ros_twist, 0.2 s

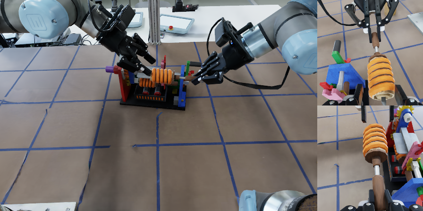R 427 -134 220, 12 68 -72, 99 -17 0, 18. L 458 15 254, -13 -73 -68, -97 25 -8, 50. Camera -16 -11 612, 65 0 -76, -2 -100 -2

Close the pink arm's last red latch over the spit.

right_twist: {linear: {x: 0.002, y: 0.001, z: 0.002}, angular: {x: 0.00, y: 0.00, z: 0.00}}
right_gripper: {position: 0.000}
left_twist: {linear: {x: 0.158, y: -0.054, z: 0.003}, angular: {x: 0.36, y: 0.10, z: 0.11}}
left_gripper: {position: 0.030}
